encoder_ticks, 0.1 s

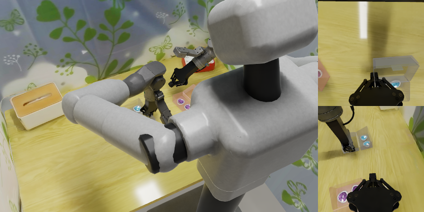R joints 41 22 -46 -47 10 -5 66, 486 -55 74, 3 81 -59, 100 -4 0, 0. L joints -69 23 104 -81 30 -11 -64, 417 74 21, 11 2 -99, -17 99 0, 2. Camera -272 366 1043, 55 -27 -79, -43 -90 0
2518,2303,1519,1515,2162,1994,2803,0,1264,2312,3236,1125,2384,1923,1320,2

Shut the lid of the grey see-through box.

2526,2311,1490,1514,2191,1992,2790,0,1276,2274,3199,1196,2312,1963,1283,0
